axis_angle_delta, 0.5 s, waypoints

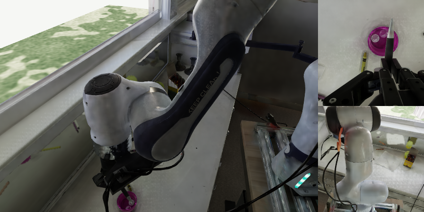R 549 210 93, 3 0 -100, 64 77 2, 12. Camera 378 511 645, 15 -77 -63, -98 -19 0

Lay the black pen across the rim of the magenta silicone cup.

position: 0.8 0.5 -0.8; rotation: -0.02 0.46 0.89 3.1; gripper: 0.0
